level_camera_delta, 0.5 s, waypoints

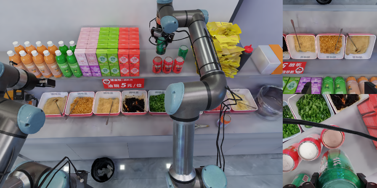R 142 700 885, 8 98 17, -90 -1 45, 66. L -434 624 477, -1 87 50, -100 1 -5, 88. Camera 1170, 1 82 57, 100 -2 0

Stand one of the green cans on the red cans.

R516505458500568499482
